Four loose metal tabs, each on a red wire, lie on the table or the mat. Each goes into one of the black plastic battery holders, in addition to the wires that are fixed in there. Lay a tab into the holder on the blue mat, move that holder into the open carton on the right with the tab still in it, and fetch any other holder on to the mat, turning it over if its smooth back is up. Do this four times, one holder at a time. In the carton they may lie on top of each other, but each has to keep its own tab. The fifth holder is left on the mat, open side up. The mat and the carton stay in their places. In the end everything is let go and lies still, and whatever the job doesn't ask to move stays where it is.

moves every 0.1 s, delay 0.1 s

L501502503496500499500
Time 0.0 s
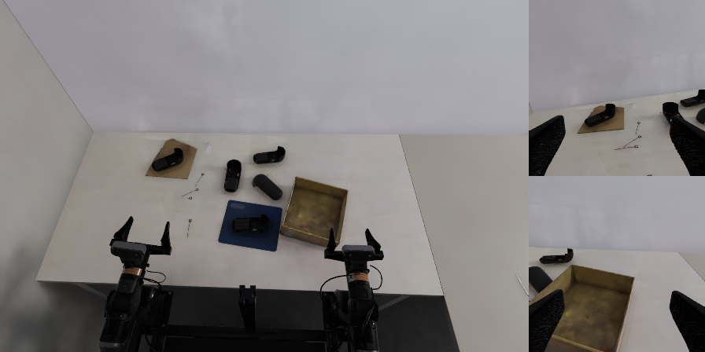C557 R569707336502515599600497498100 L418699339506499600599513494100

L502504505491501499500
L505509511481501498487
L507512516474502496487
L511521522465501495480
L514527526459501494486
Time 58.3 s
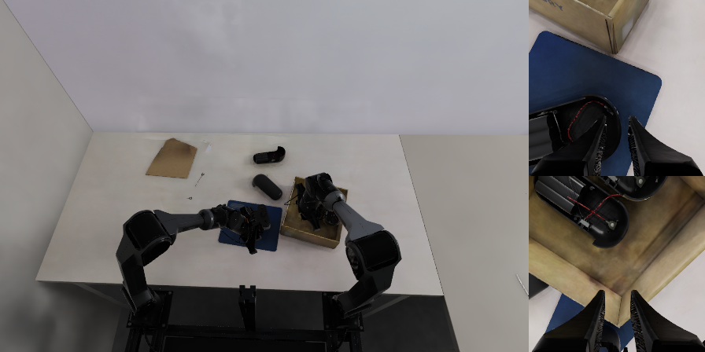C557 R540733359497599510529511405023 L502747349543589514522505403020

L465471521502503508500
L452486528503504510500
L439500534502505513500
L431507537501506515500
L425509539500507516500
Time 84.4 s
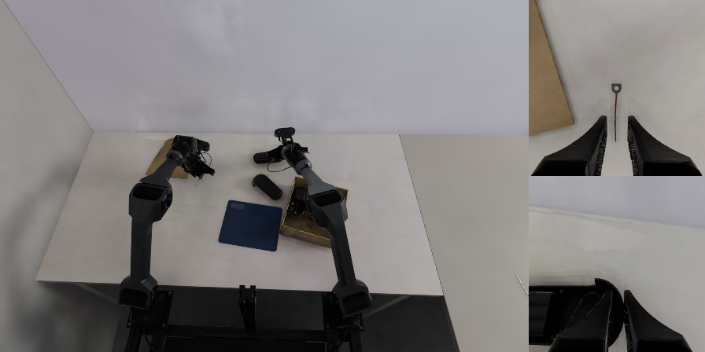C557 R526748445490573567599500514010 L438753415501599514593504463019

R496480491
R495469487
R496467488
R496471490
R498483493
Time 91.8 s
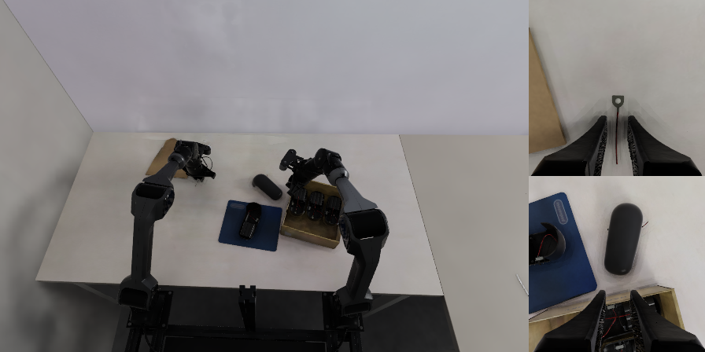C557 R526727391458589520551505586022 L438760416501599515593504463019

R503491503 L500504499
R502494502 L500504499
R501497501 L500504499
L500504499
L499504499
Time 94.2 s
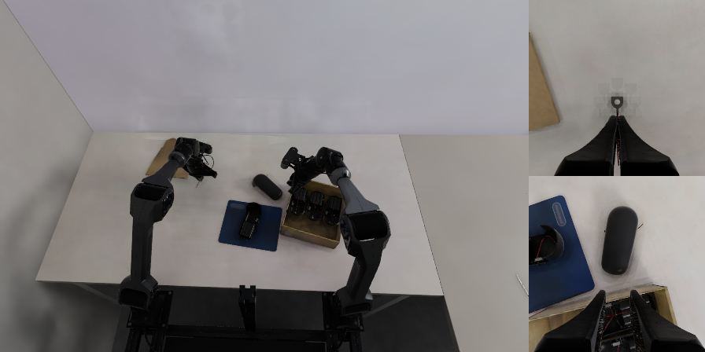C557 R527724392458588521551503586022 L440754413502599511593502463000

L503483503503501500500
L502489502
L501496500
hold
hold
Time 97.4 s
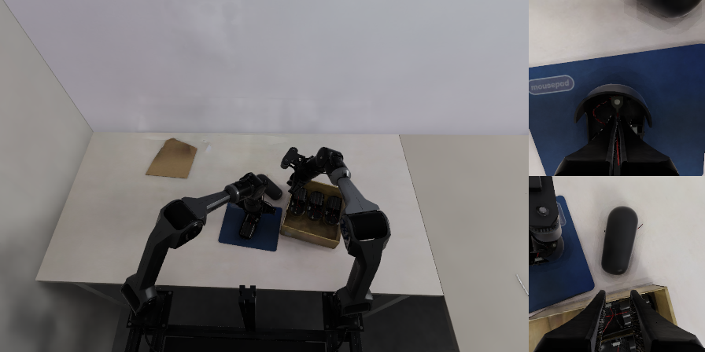C557 R527724392458588521551503586022 L493753372498600509595504469000

hold
hold
hold
L500500501500499501514
L500500501500499501508
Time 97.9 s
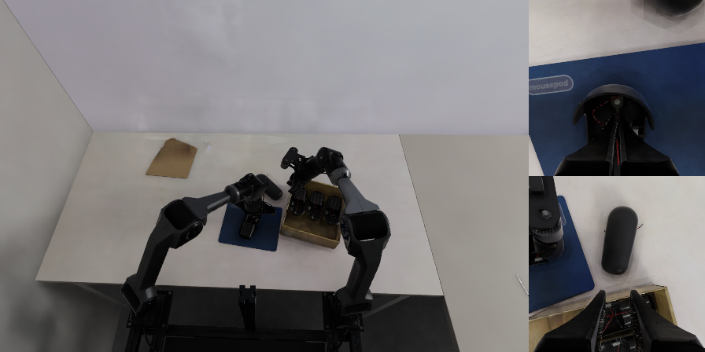C557 R527724392458588521551503586022 L493754372498600508595504469005

L500499500500500500510
L500498500500500500505
L499491499499499499506
L497484498499498498500
L488471492496492493513
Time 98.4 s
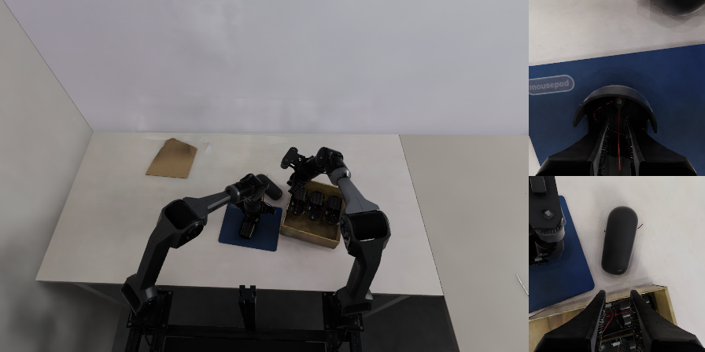C557 R527724392458588521551503586022 L493754372498600509595505470016

L480460486493487489512
R494504498499498498500 L470451478489481484523
R488507496497497497500 L464446473488477480518
R473516490494493493500 L461443469489473477526
R460525484491490491500 L461441469490471474519
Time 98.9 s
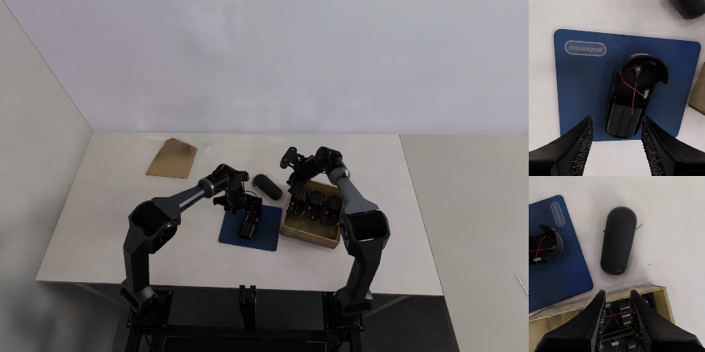C557 R524724392460589521550502587022 L479735365518598500598482498054

R447535478489487487500 L467447472494473475521
R441539474489486484500 L472453476496476477513
R444538475492487483500 L481465482499482482511
R451534477494489484500 L488475488500487486506
R465527483496492487500 L495486493500493492500
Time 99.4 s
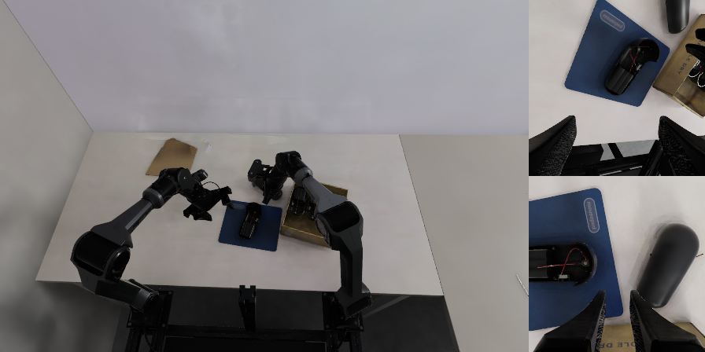C557 R500738383476597505533504594022 L465718355543590505585457531080

R477520488498495490500 L500493497500497495500
R489513493498497494500 L502496498
R495509496499499497500 L502497498
R499506497 L502498498
R500506497 L502498498
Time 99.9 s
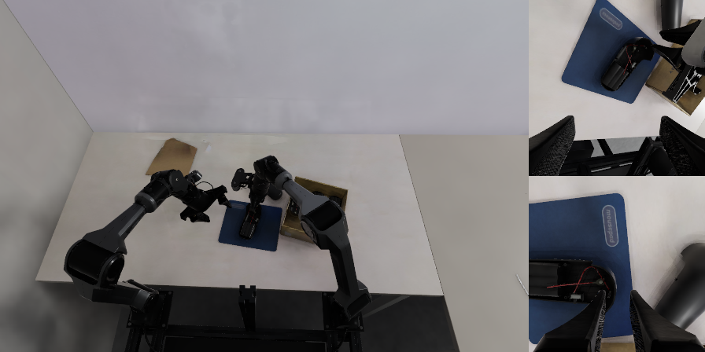C557 R495741381483598503530502595022 L465717355546589506583455533080

R500506496 L502498499
R500506496498499498500
R500505496
R499504497
R499502498
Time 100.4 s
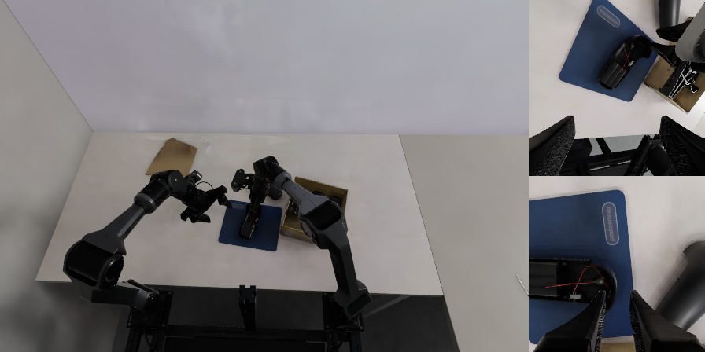C557 R495743381484599502530503595022 L466716354547588506583454533080

hold
hold
hold
hold
hold
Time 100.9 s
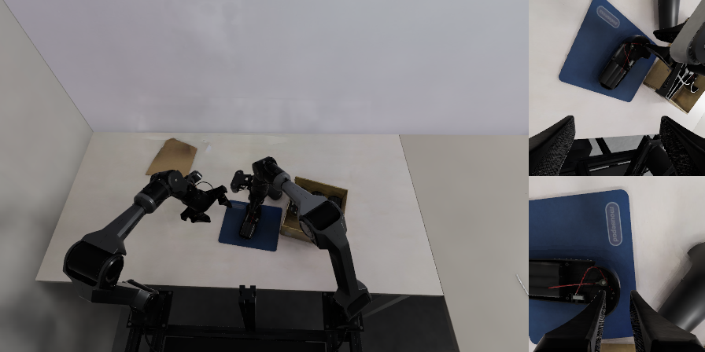C557 R494743380484599502529503596022 L466716354547588506582454533080

hold
R501505499500502500505
R501510498500504500505
R500519498500503500500
R499526499
R499524500
R499521500
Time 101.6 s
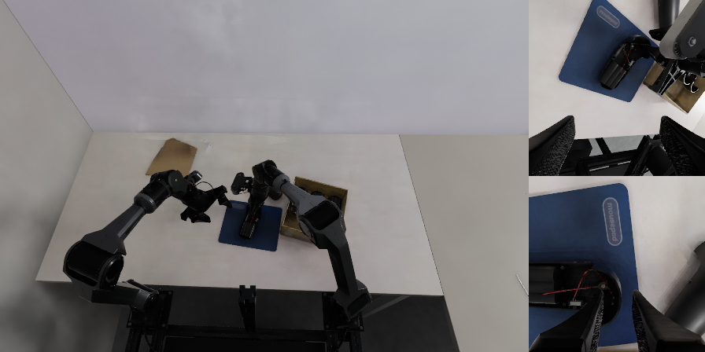C557 R495749380485599501532504595026 L466716354547588506582454533080

R499513499500501500486
R499507499500501500486
R500504499500500501492
R500503499
R500503500
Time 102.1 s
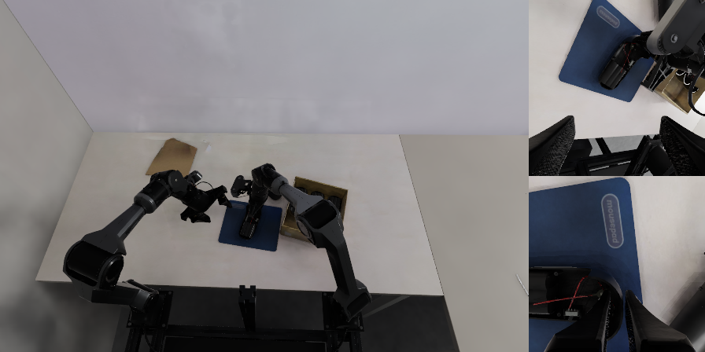C557 R494751380485599501533504594013 L466716354547588506582454533080

R500503500
R501502500
hold
R500500500500500500494
R500499501500501500494
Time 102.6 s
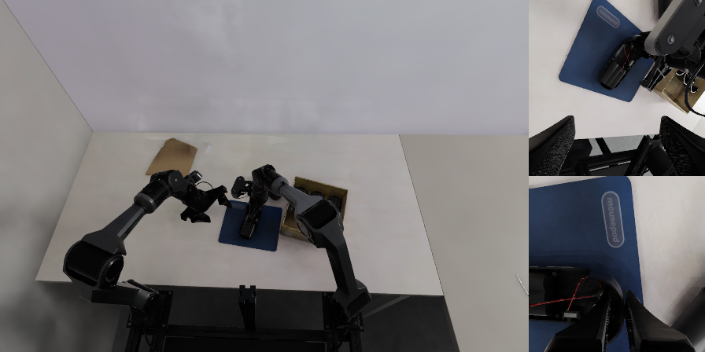C557 R495752379485599502532503595008 L466716354547588506582454533080

hold
hold
R500499500500501500493
R500499500500500500493
R502493500500500500494
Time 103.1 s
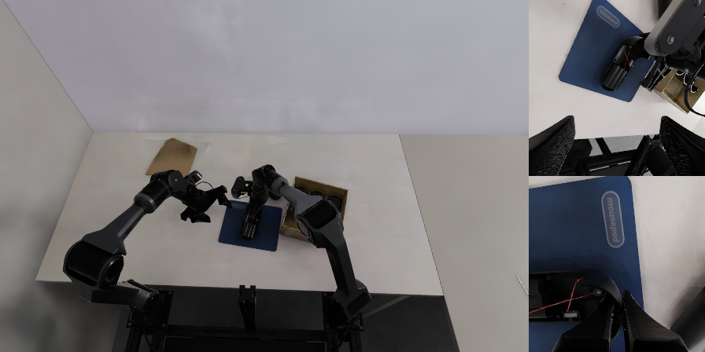C557 R495752379485599502532503595006 L466716354547588506582454533080

R504488499
R508477497
R511467496
R512468496
R510473496
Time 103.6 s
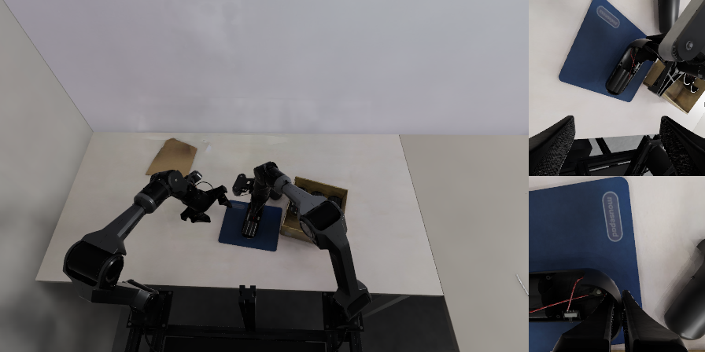C557 R497745379484599502533503594006 L466716354547588506582454533080

R507484497
R504491498
R502494499
R502495499
R502495500
R502496500
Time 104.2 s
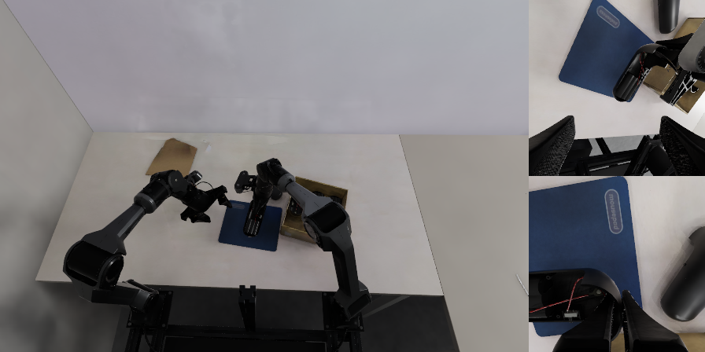C557 R498742378485599502533504594006 L466716354547588506582454533080

R501497500
R500498500
hold
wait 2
R503493499500502500494
R506487498500504500494
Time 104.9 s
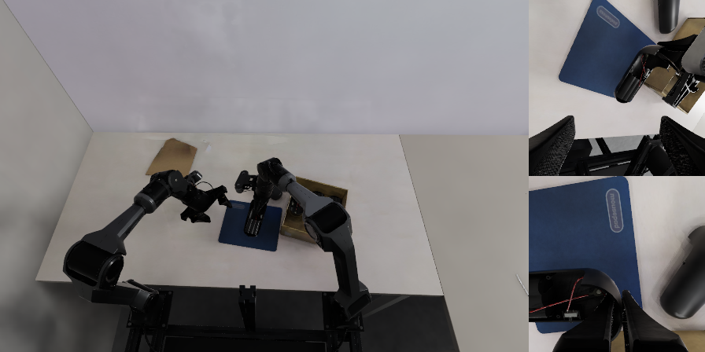C557 R498741378485599502533504594006 L466716354547588506582454533080

R518484493498513498494
R530484489497521497494
R543487483496531496494
R551491479495536495494
R557492476496541495494
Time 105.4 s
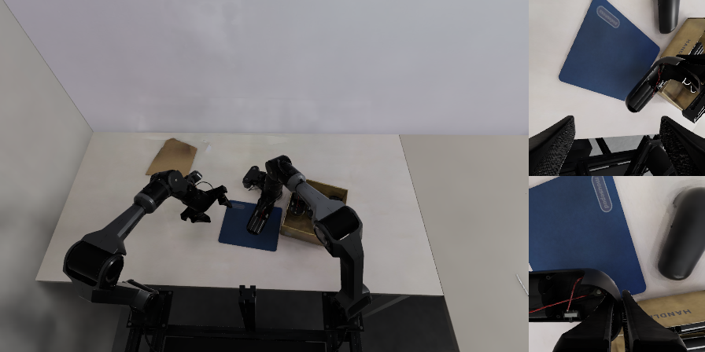C557 R511733374488599503558504581006 L466716354547588506582454533080

R560491475497544496494
R561490474498546496494
R561490475500547497494
R559490475501547497494
R558491476502547498494
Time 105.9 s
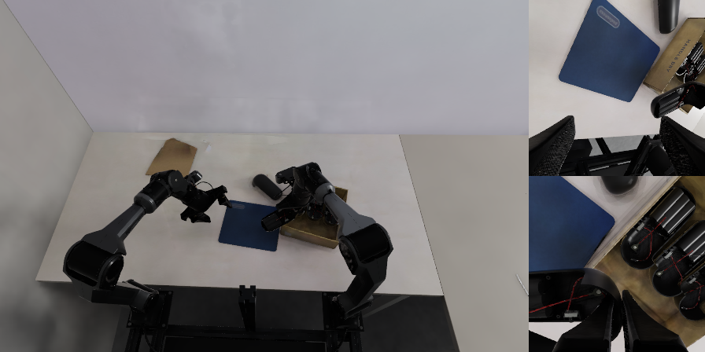C557 R536726364496600508595501531006 L466716354547588506582454533080

R555494477503546499494
R552497478504545499494
R542514482504537499494
R533529486504529499494
R519542494503517499494
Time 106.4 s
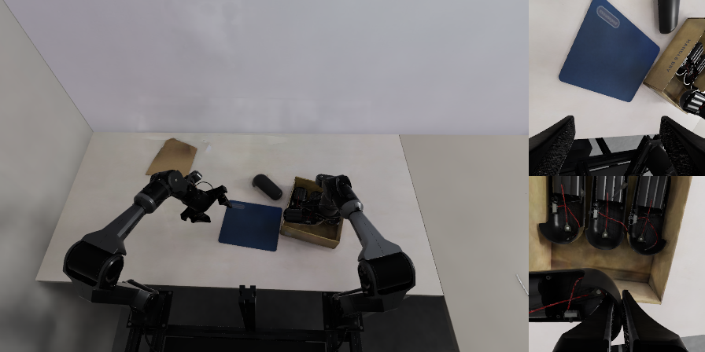C557 R557727354504599513597500474006 L466716354547588506582454533080

R509548499503508500494
R503549502502503500494
R501550502
R501542502
R501534501
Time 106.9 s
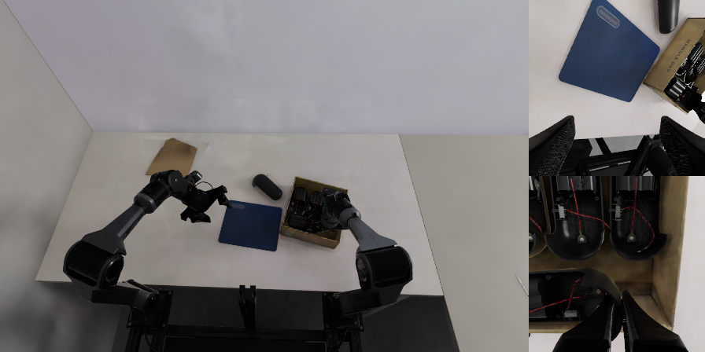C557 R559744353505599515595500468006 L466716354547588506582454533080

R501525500
R501520500
R500514499
R500510498
R501508498
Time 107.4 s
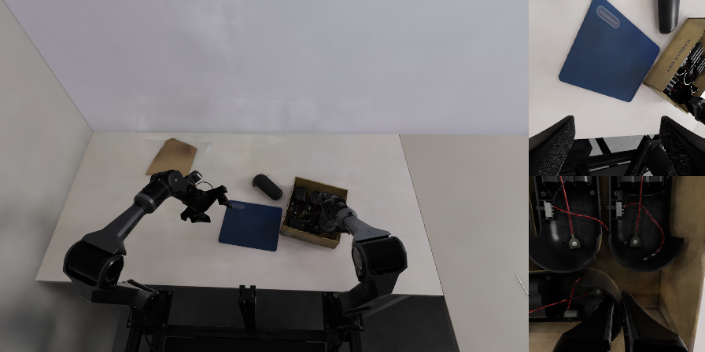C557 R559749354505599516595501468006 L466716354547588506582454533080

R501508497
R501507497
R500507497
R500506498
R500504499
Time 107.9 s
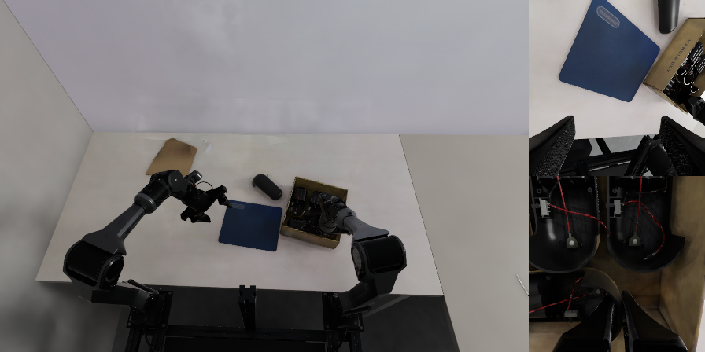C557 R560751354505599515595500468006 L466716354547588506582454533080

hold
hold
hold
hold
R500500500499500500514
R500499500
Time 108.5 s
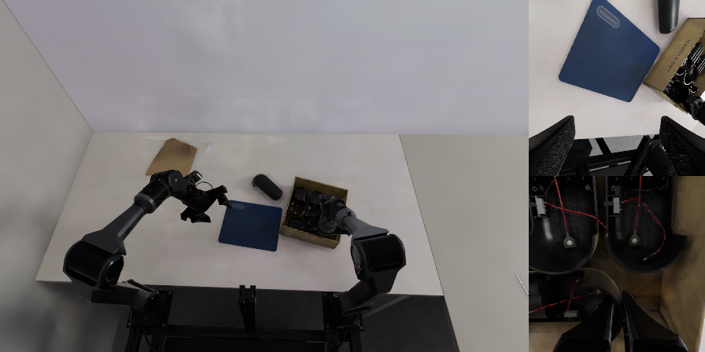C557 R560751353505599515595500468009 L466716354547588506582454533080

R500499500500500500510
R500498500
R500490500
R500482500
R495465504500497501500
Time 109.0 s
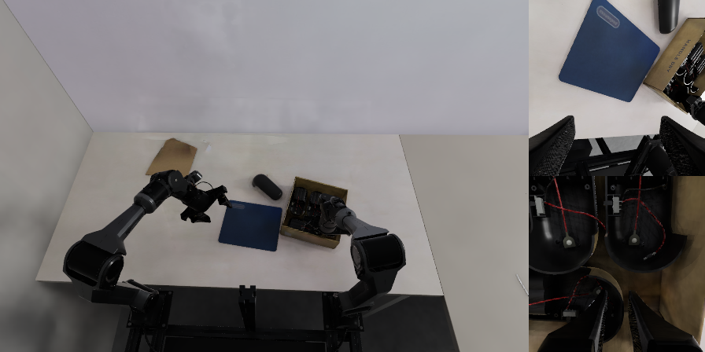C557 R560750353506599514595499467019 L466716354547588506582454533080

R491451509501494501500
R477456522501485503511
R464468532501477505511
R451483544503468507517
R444495551504463508512
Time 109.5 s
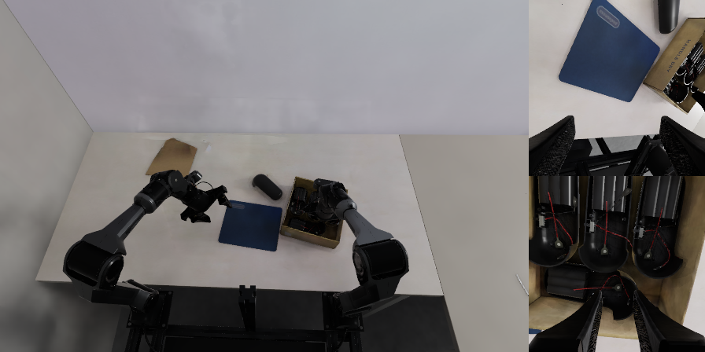C557 R551736364499599517599503489034 L466716354547588506582454533080

R440500555506461508517
R438500558509461508512
R437499560512462508517
R437498561515462507512
R441497557516465507515
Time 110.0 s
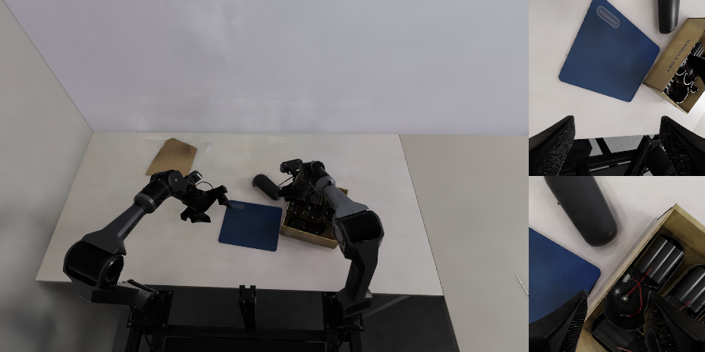C557 R526738388479596520590510543061 L466716354547588506582454533080

R445497554517468506510
R452498547516474506512
R457499543515477505508
R468503531511484504506
R477507522508490503500
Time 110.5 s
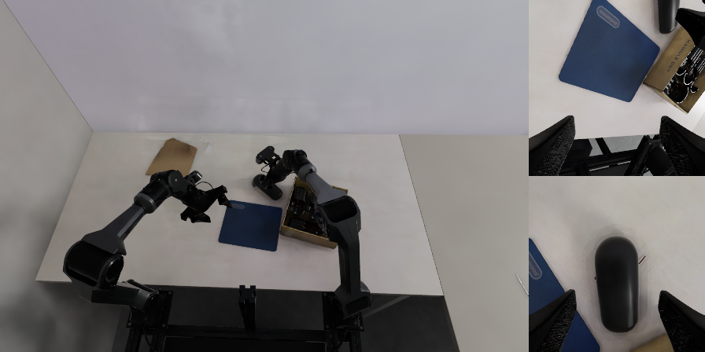C557 R506741405465590525566505575079 L466716354547588506582454533080

R487503512505496503500
R492498508504498503500
R495494506503500502500
R496493505503500502500
R496493505502500502500
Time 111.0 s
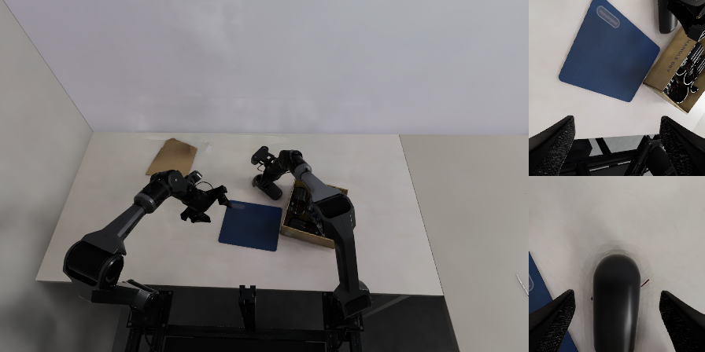C557 R504743407463589526563503578080 L466716354547588506582454533080

R496493505502500502500
R497494504
R498496502
R499498501
hold
